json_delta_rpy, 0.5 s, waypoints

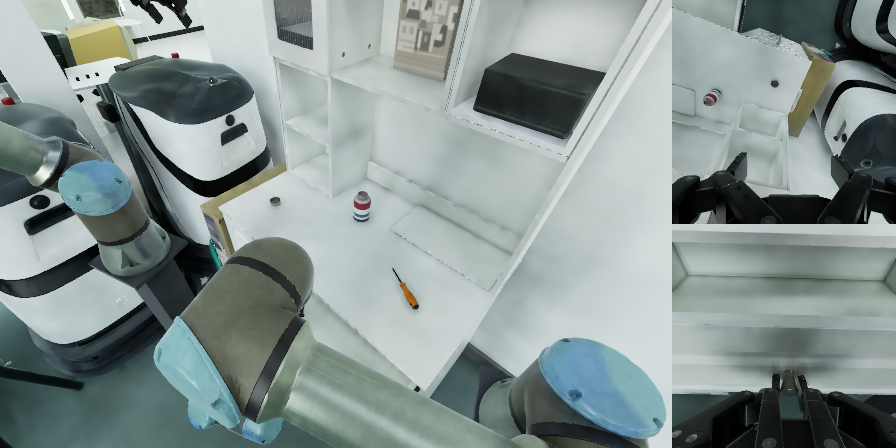R 18 48 -93, 67 -23 -70, -32 -95 0, 21. L 368 501 680, 48 -1 -87, 0 100 -1, 88. Camera -261 -226 870, 65 31 -70, 43 -90 0

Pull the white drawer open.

{"right": {"position": {"x": -8.7, "y": 0.9, "z": -1.0}, "rotation": {"roll": -0.2, "pitch": 0.3, "yaw": 0.0}, "grip": 0.00}}
